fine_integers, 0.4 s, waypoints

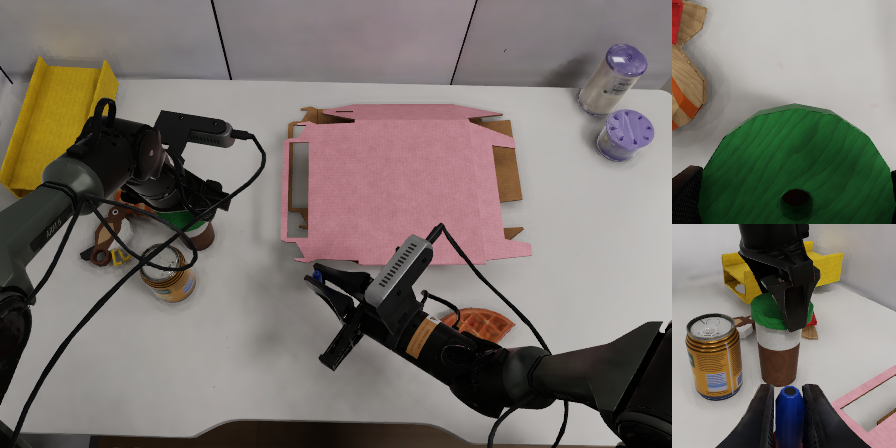R 240 20 181, 56 81 -18, 82 -57 1, 11. L 373 214 114, 18 -4 -98, -24 -97 0, 77. Camera 10 5 863, 40 -1 -91, 0 -100 1
23952,2035,18130,-18053,-9577,-15129,1077,37280,21361,11369,30840,-3762,2950,7656

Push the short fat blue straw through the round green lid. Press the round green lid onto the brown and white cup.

23952,2011,18148,-18166,-9491,-15087,0,36917,21399,10914,30903,-3741,2640,6624
